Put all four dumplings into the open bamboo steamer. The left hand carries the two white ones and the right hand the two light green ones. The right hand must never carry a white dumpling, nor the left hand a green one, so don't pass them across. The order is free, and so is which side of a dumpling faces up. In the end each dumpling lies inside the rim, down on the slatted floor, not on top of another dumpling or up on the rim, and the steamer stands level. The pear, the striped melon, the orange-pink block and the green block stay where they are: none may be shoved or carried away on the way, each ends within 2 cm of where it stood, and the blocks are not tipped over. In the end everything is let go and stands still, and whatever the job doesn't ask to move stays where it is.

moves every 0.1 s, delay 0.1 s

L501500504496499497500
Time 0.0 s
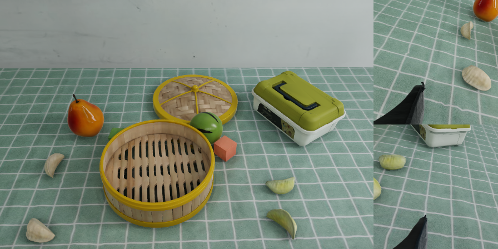C542 R582598295500537593598481508100 L429599291493540591596478517100

L503501508492499495500
L504501517484496489500
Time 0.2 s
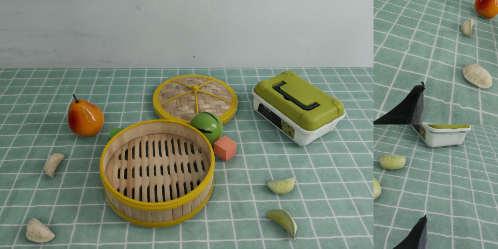C542 R582598295500537593598481508100 L429600291493542590596479518100

L504498524479494485500
L506500531474489483489
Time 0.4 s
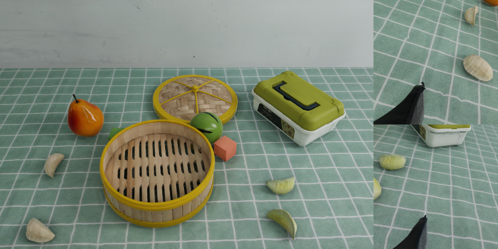C542 R582598295500537593598481508100 L429601293494554584594475522100

L509503533471487483489
L511508534469483485477
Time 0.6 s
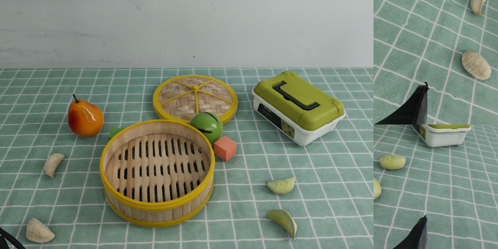C542 R582598295500537593598481508100 L430601298496566575590469532092

L512513531466482488482
L512517529466480491475
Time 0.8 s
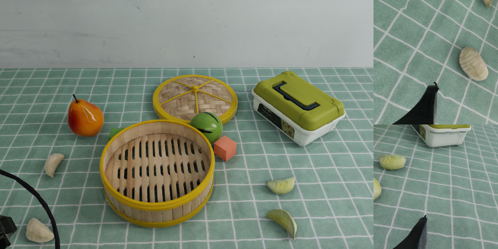C542 R582598295500537593598481508100 L432601303497576565585468542081

L511520528466479493483
L510522526467479495492
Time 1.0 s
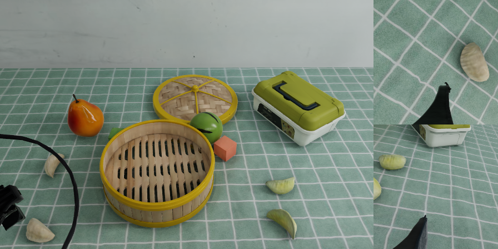C542 R582598295500537593598481508100 L434604310495590544576475560060

L510522524468478497500
L509518517474482498500
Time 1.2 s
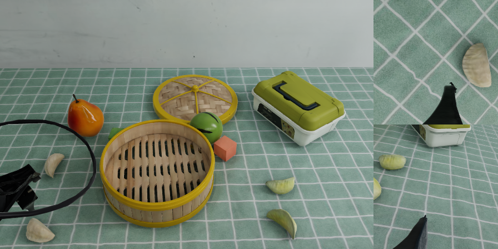C542 R582598295500537593598481508100 L435608315493596526568485572056

L507515511480486500500
L505509503488492500500
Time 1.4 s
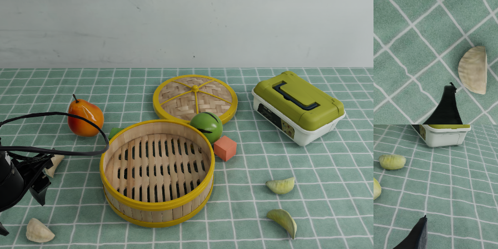C542 R582598295500537593598481508100 L436611319492599513560494580056

L503505499493496500500
L502502497497499500500
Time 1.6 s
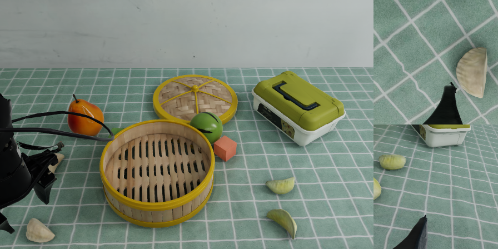C542 R582598295500537593598481508100 L437612320491599507557499582056

L502501498
L502501498
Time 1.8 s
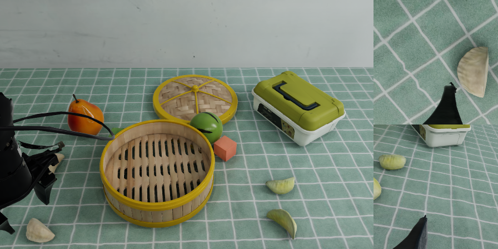C542 R582598295500537593598481508100 L437612320491599506557500582056

L502501498
L502501498
L501501499
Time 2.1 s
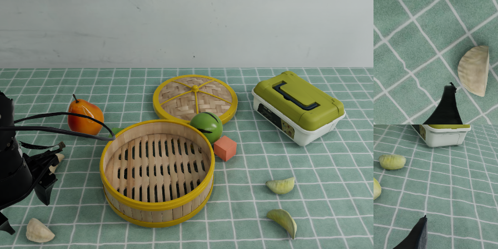C542 R582598295500537593598481508100 L437613320491599506557500582056

hold
hold
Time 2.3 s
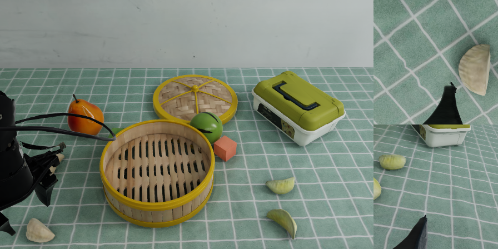C542 R582598295500537593598481508100 L437613320491599505557501582056

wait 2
R494500504497497500500 L500512500500498500500
R488501508493493499500 L499525499500496500500
R477501517486487498500 L499536499500495500500
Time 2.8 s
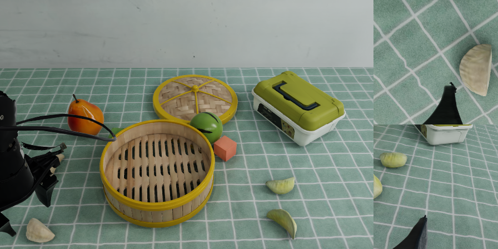C542 R581600295499540592598481509100 L437614319491600504556502583056

R468497525482482497500 L498541501501496500500
R464497532478480495490 L498534502501498500491
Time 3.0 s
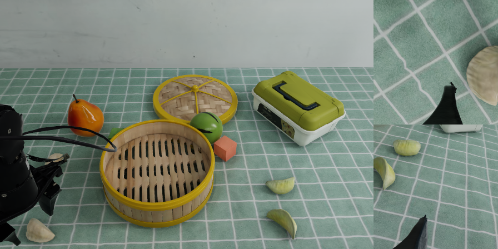C542 R579601296494547588597482516100 L437619318491600502553503585056

R463500536476479494490 L497527503502499500491
R465506538474480493476 L497515503502500500460
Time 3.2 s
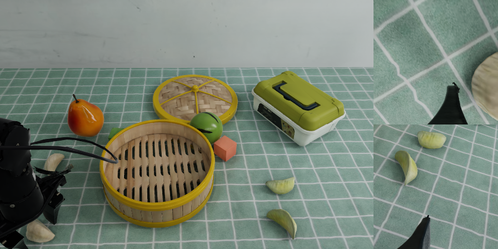C542 R571601302484562577593483533093 L438626318492600502551503586050

R465510538473480492481 L497507502502501500462
R465516535472481491475 L496505499500501501477
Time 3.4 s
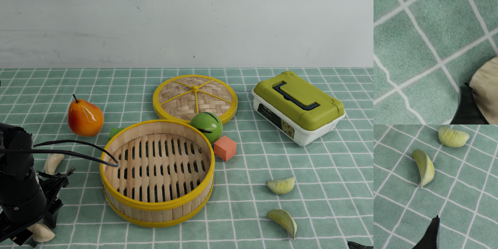C542 R566602308479573565588485546077 L438627320493600504551500586030

R464520533472482490483 L496505497499501501486
R466522531473484490492 L496498496499501501486
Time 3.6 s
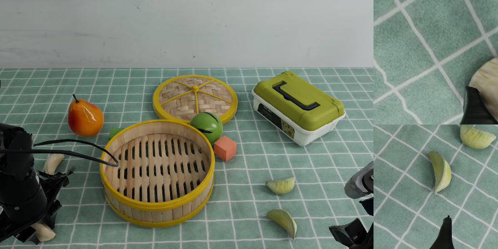C542 R559605314476584550582490557061 L438627320493600505551500586025

R468524528474485489500 L496491496499501501486
R476518521480489491500 L497474497
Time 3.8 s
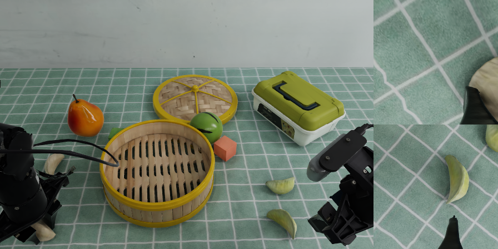C542 R554609320477592533575495566057 L438627320493600504551500586025

R483515515484492493500 L498458497
R492509507491496496500 L499450500
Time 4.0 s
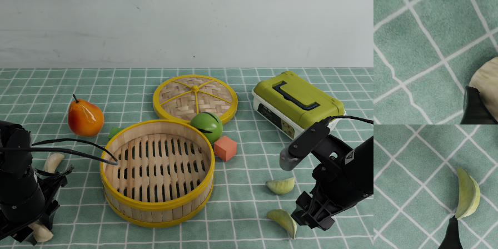C542 R550611323479595524571498570057 L438626319492600503551501586025

R497505502495498497500 L500452500
L500468499
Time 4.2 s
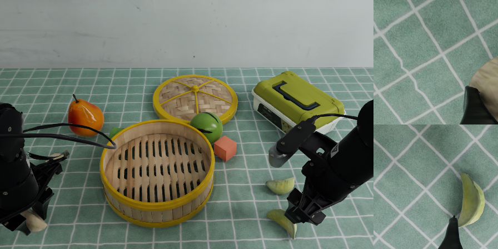C542 R548613325481597517569501572057 L437618319492600503551501586025

L501482499
L501492499
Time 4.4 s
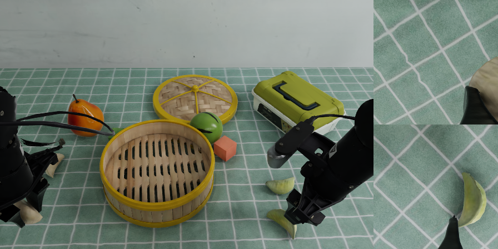C542 R548613324482597516569501572057 L437612319491600503551502586025

L501494500
L501494501
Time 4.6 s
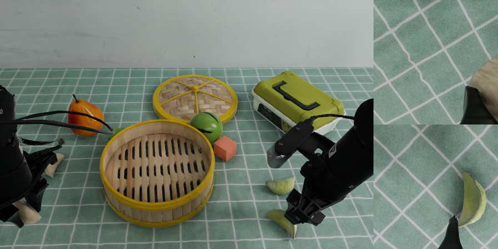C542 R548613324482597516569501573057 L437612319491600503551502586025

L501494501
L500495501
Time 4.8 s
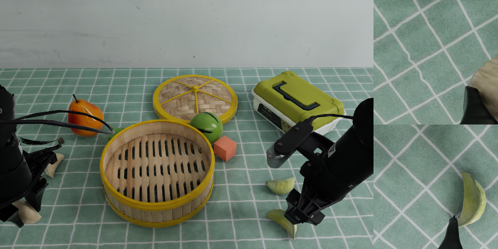C542 R548613325483597515569501573057 L437611319491600503551502586025

L500497501
hold
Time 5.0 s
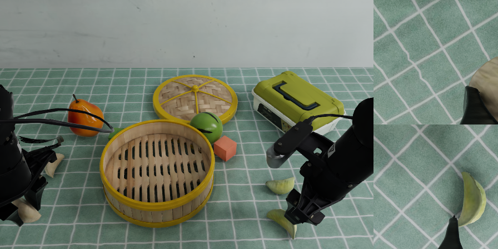C542 R548613325483597515569501573057 L437610319492600504552501586025

hold
hold
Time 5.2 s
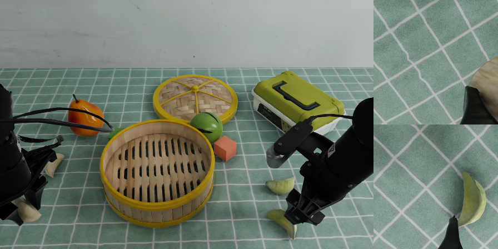C542 R548613325483597515569501573057 L437610319492600504552501585025

R497509502500503500500 L506494506501503500490
R493519503500505500500 L511488512501505500490
R492529505501505500500 L524478524504511500490
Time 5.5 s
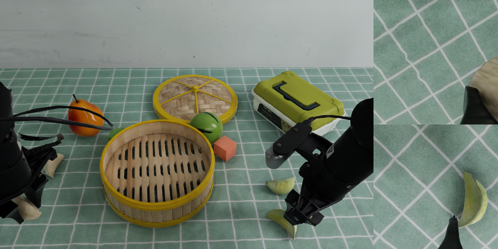C542 R548614324483597515569501572057 L438610320492600504552501585025

R492535506501504501500 L535472533506515500490
R495532504501502501492 L543475541507518500490
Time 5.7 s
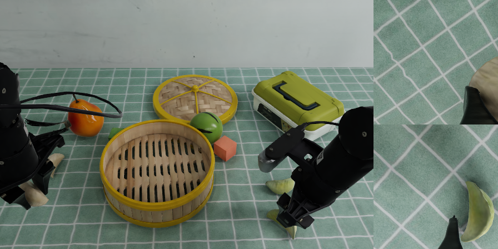C542 R546619326484597515572501570057 L442604325493599509558497582025

R496526503501501501492 L547481544508519500490
R497515501501501501460 L548493546507519500490
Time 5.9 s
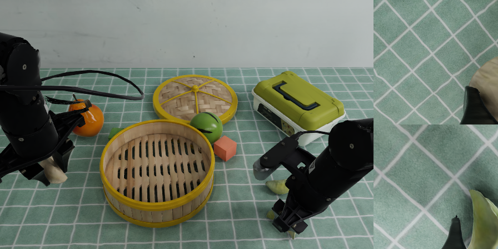C542 R545624326484598516572501569051 L450599332495599515566492575025

R498507500500501501462 L548501547506518501490
R499504499500501500476 L548511547504517502490
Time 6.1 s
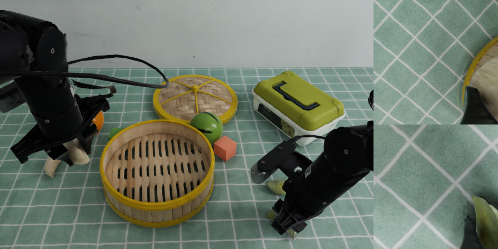C542 R545626327484597516572500569029 L458597340497598520573488567025

R500503499500501500489 L548518547504516502490
R500495499500500501489 L542527542502514503490
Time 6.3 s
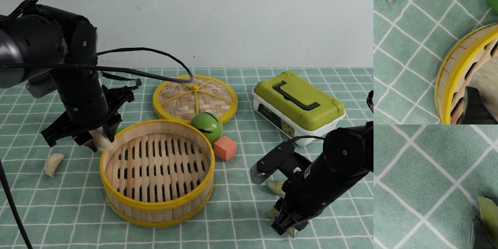C542 R545627327484597516572501569023 L464598346499598522578487562025

R501488498501500501489 L537532538501512503490
R502471497 L523536525498508504490
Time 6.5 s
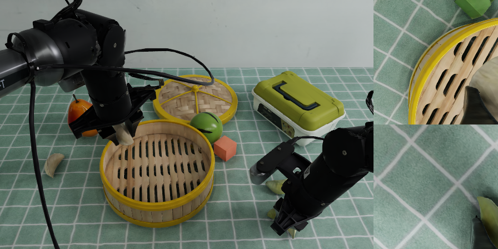C542 R545627327484598516573501569023 L472601354500597524582486555025

R503455496 L513537515497505504490
R504449496 L504535507497503504490
